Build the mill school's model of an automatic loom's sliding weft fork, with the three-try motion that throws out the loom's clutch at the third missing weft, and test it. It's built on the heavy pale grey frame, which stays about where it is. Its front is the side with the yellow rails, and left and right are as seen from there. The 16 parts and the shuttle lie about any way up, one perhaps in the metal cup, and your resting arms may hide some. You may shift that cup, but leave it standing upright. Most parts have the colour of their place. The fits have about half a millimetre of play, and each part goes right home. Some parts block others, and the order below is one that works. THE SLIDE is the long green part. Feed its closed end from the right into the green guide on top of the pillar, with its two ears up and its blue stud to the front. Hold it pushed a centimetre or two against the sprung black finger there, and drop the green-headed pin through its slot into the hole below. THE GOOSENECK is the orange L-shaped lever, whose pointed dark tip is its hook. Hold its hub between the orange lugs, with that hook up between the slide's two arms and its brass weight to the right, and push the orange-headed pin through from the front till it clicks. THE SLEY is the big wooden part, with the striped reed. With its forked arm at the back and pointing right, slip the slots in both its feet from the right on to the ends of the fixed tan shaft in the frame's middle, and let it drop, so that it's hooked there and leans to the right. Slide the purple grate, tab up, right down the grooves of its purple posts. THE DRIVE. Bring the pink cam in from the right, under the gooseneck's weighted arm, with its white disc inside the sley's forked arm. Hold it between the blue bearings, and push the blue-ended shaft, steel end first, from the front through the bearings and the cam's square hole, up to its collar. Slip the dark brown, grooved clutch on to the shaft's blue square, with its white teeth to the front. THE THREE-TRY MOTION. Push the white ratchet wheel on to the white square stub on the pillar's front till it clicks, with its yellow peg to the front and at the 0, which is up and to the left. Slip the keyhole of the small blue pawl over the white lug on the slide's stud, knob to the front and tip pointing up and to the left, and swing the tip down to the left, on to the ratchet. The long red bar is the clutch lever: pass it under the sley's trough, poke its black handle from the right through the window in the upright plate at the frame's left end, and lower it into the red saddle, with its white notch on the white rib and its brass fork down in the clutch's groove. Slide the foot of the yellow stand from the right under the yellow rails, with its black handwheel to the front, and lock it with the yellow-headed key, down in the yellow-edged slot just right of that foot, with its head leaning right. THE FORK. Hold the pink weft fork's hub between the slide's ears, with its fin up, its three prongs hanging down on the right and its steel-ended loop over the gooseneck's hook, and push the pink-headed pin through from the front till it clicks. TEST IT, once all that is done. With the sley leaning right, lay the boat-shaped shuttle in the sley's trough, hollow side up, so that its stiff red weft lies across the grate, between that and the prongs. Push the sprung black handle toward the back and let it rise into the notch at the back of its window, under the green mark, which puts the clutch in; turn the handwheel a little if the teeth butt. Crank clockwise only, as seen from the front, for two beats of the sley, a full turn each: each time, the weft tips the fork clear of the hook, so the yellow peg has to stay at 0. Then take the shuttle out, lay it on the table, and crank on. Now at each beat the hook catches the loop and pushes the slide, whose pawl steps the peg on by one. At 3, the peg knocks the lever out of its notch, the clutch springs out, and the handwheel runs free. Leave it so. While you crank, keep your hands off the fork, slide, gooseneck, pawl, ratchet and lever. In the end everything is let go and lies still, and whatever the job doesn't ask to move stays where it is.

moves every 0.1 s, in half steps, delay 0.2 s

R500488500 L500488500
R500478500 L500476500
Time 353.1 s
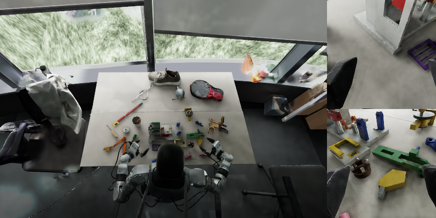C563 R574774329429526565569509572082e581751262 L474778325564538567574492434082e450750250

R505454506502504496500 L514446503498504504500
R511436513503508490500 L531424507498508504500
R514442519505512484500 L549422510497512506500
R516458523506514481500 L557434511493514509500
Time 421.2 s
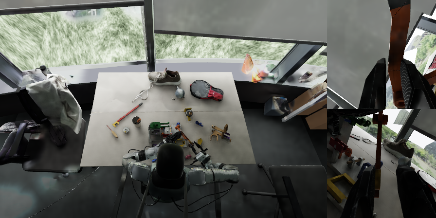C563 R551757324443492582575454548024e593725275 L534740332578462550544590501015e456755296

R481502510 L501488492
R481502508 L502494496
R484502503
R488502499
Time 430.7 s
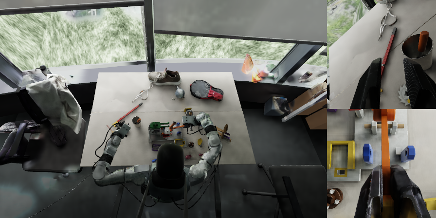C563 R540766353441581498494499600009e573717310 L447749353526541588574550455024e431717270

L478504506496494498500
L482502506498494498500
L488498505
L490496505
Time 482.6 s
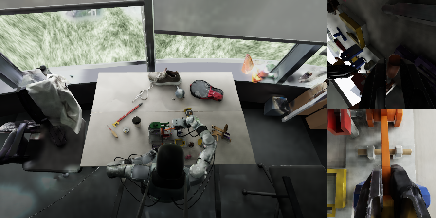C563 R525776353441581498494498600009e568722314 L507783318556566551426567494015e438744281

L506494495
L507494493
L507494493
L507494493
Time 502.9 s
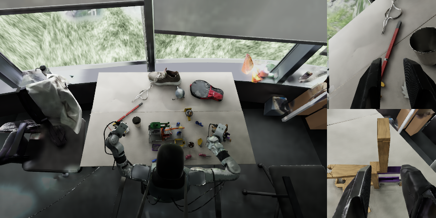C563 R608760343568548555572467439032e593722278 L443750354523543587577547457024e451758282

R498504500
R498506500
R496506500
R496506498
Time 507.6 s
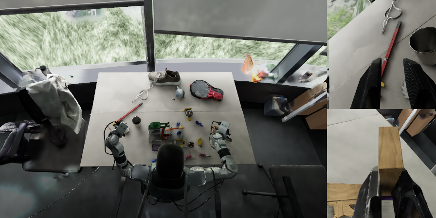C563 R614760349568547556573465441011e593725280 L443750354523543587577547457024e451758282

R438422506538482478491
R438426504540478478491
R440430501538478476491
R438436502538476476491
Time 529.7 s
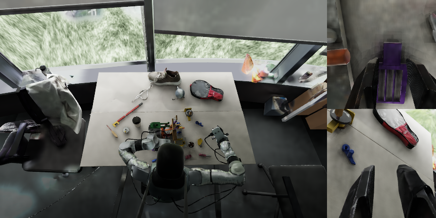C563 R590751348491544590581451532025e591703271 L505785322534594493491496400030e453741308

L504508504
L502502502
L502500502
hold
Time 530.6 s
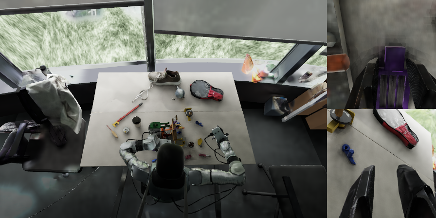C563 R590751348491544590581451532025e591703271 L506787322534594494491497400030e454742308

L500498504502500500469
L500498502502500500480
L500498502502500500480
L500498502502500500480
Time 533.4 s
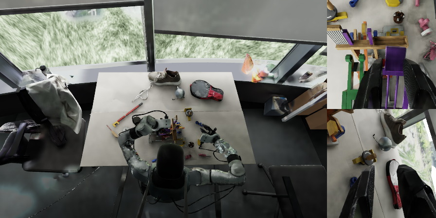C563 R564739344450533580527418550025e590701271 L514738337566575498497500400021e454722316

R459480494511474487500 L517422529495498472490
R474486496507482491500 L512448517494498480490
R470482497509480487500 L507474507495500490490
R455478494513470485500 L504492500
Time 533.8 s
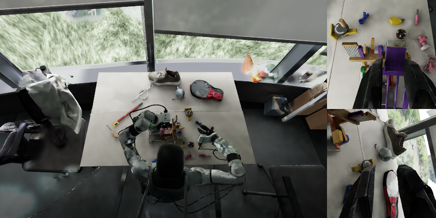C563 R558737343442533575515414549025e591702271 L516727342576565499500499400021e456719317

R445472493516462480500 L504496498
R445472491516462478500 L504498496e494492497
R447472491516462476500 L502498496e494490497
R447472491516462476500 L502498496
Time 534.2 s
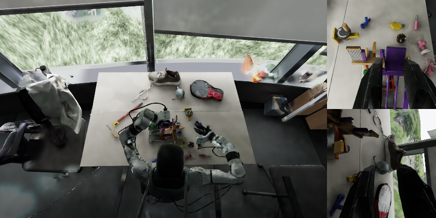C563 R550733342432534565496410543025e592705273 L516726342576565498499498400021e457718318

R447474491516462476500
R449474491516464476500
R449476491516464476500
R449476491516464476500
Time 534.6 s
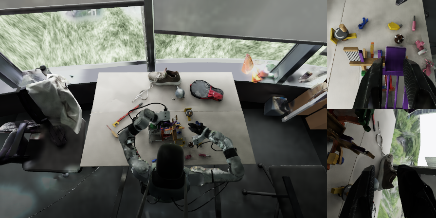C563 R540729340423539551474408531025e592711278 L516726342576564496498497400021e456717317

R451478492516464478500
R457482492514468481500
R469490495509476483500
R474496496505482488500
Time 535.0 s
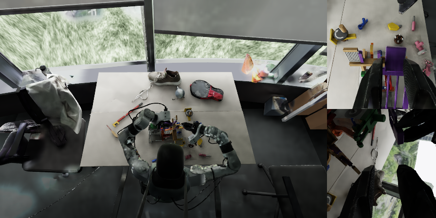C563 R531724339418544538458410513025e591715286 L516726342576564496498497400021e456717317

R476498496505486489500
R476498496505488491500
R480496498503490494500
R480496498504490496500
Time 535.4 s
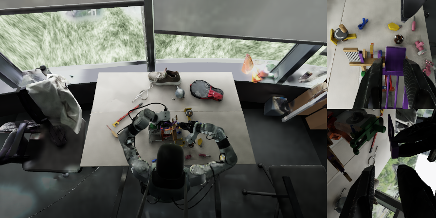C563 R527724338418549531451413506025e589716292 L516726342576564496498497400021e456717317

R482496498504490496500
R480496496503490494500
R484494497504492496500
R490496499502494498500
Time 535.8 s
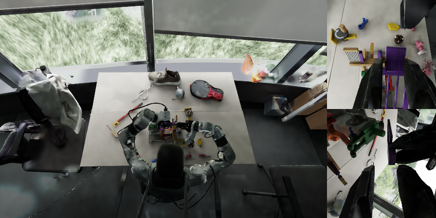C563 R524724338418551528448415502025e587717295 L516726342576564496498497400021e456717317

R494496499
R494494497
R494494497
R494494497
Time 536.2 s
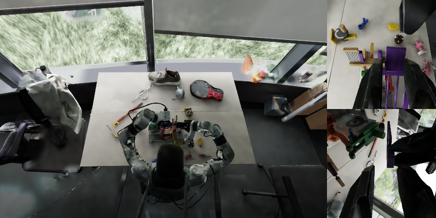C563 R523724338419552527447415501025e587717297 L516726342576564496498497400021e456717317

R496496496
R498496496
R498498498
hold
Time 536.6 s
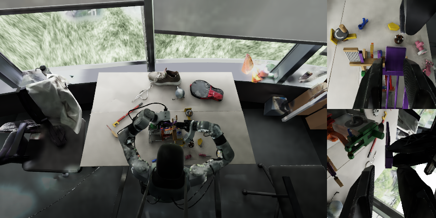C563 R522724338418551527447415500025e586717297 L516726342576564496498497400021e456717317

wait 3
R496498502500502500500
R493498507
R485502509500504502500
R479508510
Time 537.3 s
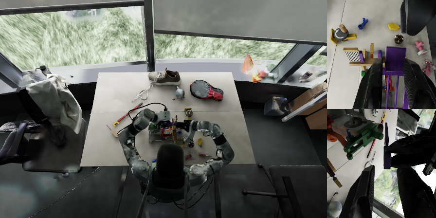C563 R522723338418551527447415500025e586717297 L516726342576564496498497400021e456717317

R479512510
R481514508
R485512507
R486510505
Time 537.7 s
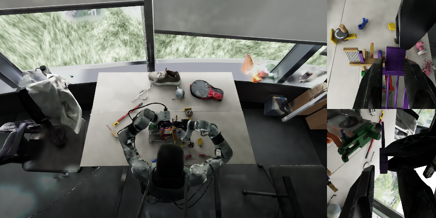C563 R518725340418550527448415501025e585718299 L516726342576564496498497400021e456717317

R490508505
R490508505
R488508505
R490506505
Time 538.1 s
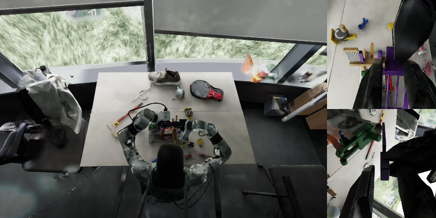C563 R516726340418550527448415501025e584719300 L516726342576564496498497400021e456717317

R494504503
hold
hold
hold
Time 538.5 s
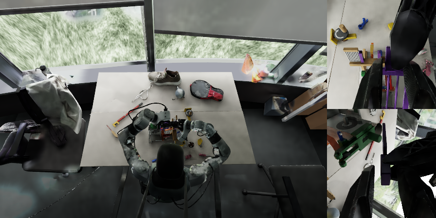C563 R515727341418550527448415501025e583719301 L516726342576564496498497400021e456717317

hold
R500500500502500500475
R500500500500500500475
R500500502500500500488
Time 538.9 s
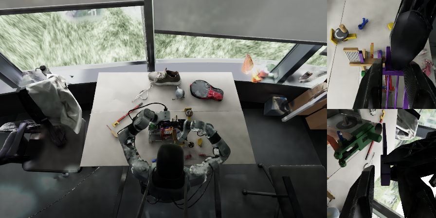C563 R515727341418550528448415501012e583719301 L516726342576564496498497400021e456717317

R500500500500500500492
R500500500500500500492
R500500500500500500492
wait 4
L500500500500500500514
L500500500500500500511
L500500500500500500508
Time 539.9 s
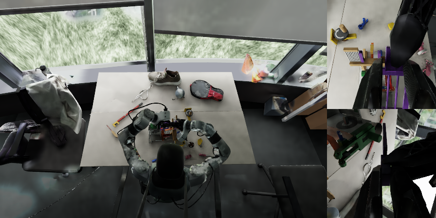C563 R515727341418551528448415501009e583719301 L516726342576564497498497400023e456717317

hold
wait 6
R509502505501498492492 L490492501
R517506510500498482492 L480484500
R528510518501498468492 L460476502502496500500
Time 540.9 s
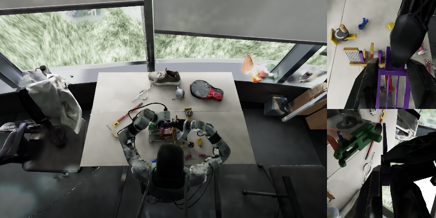C563 R515727341419551528447415500009e583718302 L516726342576564497498497400031e455717317

R536514521499498462492 L444472501504494500500
R538514523499498462492 L432490506510484501500
R538514521497498464492 L429510511514478501500
R532512515497498470492 L442520507514480501500
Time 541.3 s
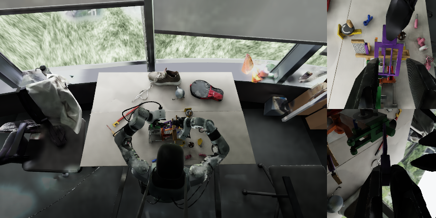C563 R520729345431567528430429497009e580715305 L506722343576565504505500400031e450715313

R532510515499498470492 L445518509516478501500
R534512517499498468492 L439520512520474500500e455514442
R527508514500498474492 L447518509516478501500e461510447
R530512515499498472492 L450516507518478500500
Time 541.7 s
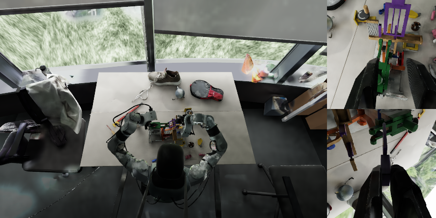C563 R525730347443578527419442496009e577711307 L496727345573565518519507402031e443718306

R532512517499496468492 L445518511520476500500
R528510516499496472492e479468508 L449516511516478503500
R525518514500498474492e484472503 L449506515522478502500
R525530512500500474492 L441512515522474502500
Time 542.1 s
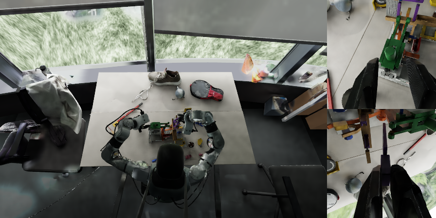C563 R529732351459587526409459493009e573708310 L483733346567565537535516408031e436721294

R519528510498500480492 L449512513518478502500
R511514507499500490492 L447502519524476504500
R506502503 L437512518524472504500
R504500502e499480494 L439518514518474504500
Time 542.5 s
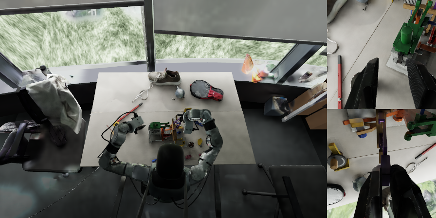C563 R532736352468591525405469492009e570705311 L475736348561561551547524415031e433726286

Re499476492 L435512518523474506500
R506502501 L429518519523470508500
R506504499 L437522514517472509500
L437518512517474509500
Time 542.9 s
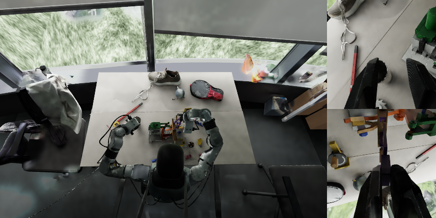C563 R532736352469592525405470492009e570703310 L464742350551555566561531427031e433732280

L437522512517474509500
L437526510515474507500
L458514506511484507500
L464512503509486507500
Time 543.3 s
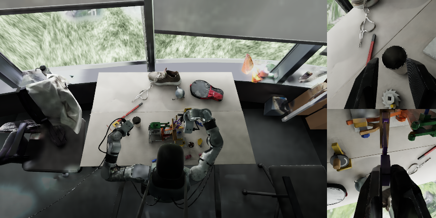C563 R533736352469592525405470493009e570703310 L454746352538549579571539441031e435738275

L466514503507486505500
L466516501505486506500
Re500488496 L470514501505490506500
Re500488496 L476514498503492506500
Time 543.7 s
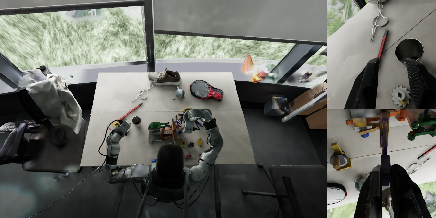C563 R533736352469592525405470493009e570702310 L449747354531545584575543449031e436741273

L478512498502492504500
R500504500 L480512498502492504500
L480514498502492504500
L482512498503492506500
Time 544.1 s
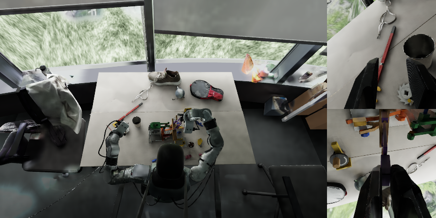C563 R533736352469592525405470492009e570701310 L445748354527543586577545454031e437742272

L488510497501496506500
L493510495
L495510494
L497508494
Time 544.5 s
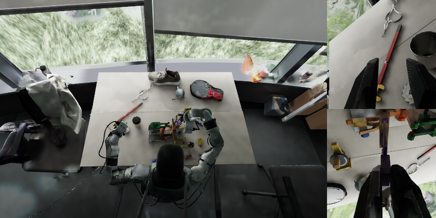C563 R533736352469592525405470493009e570701310 L443749355524541588578547458031e437743271

L497508494
L497508494
L500504496
hold
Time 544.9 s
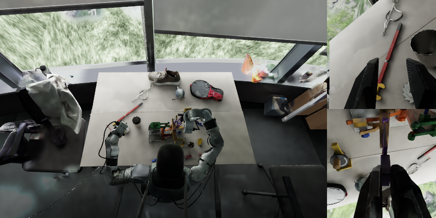C563 R533736352469592525405470493009e570701310 L443750354523542588577547457031e437743271

hold
hold
hold
R498504502502502500492
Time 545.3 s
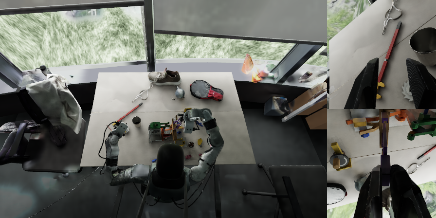C563 R533736352469592525405470493009e570701310 L443750354523542588577547457031e437743271

R498504502
R498506502502504502492
R500508502
R500508502
R502510502
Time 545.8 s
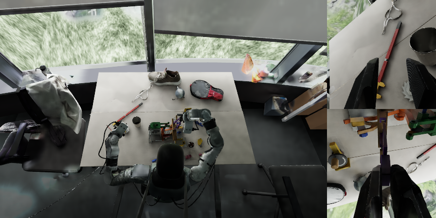C563 R532736352468591526405469493009e570701310 L443750354523542588577547457031e437743271

R502508502
R502510500
R502508500
R502510500
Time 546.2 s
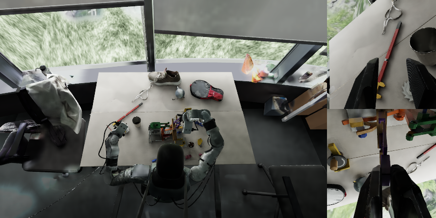C563 R531737352468591526405469493009e571702310 L443750354523542588577547457031e437743271

R500512502
R500518502
R502520502
R502524500
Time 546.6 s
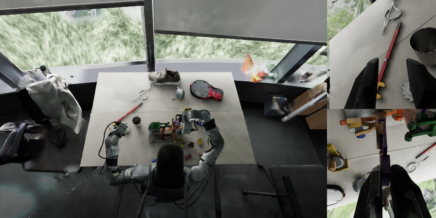C563 R530738353467590527406467493009e571702310 L443750354523542588577547457031e437743271

R496518500
R496518500
R496516500
R494518499
